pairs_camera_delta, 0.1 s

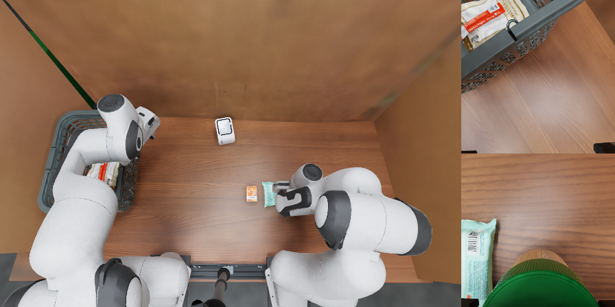R 282 173 1128, -2 38 92, 100 1 2, 78. L -321 -27 908, -2 38 92, 51 -79 34, 77. Camera 1179, 2 -38 -92

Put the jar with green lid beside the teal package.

R: position x=-6 y=-19 z=-49 rotation rx=-0.1 ry=+0.3 rz=-0.2 grip=-1 | L: grip=+1
